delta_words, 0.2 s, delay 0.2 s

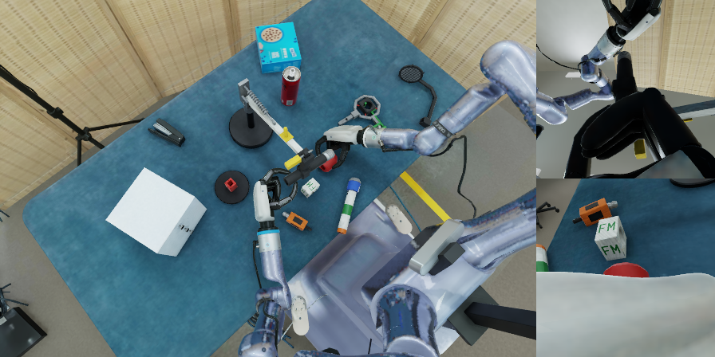R 186 884 332, -52 51 -68, -66 27 71, 53, tips -27 88 122, -43 128 141, -31 76 72, -48 78 65, -63 79 55. L 65 758 235, 79 -33 52, -58 -9 81, 27, tips 9 95 113, 31 116 139, 29 79 84, 44 75 72, 59 76 62. Camera 920, 0 96 30, 100 0 0

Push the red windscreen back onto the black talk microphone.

R right 26 up 85 away 13 tipnear 6 cw 5 tipright 2 close 51t500500500i500500500 L right 0 tipaway 0 close 27t500500501i500499500m500500500
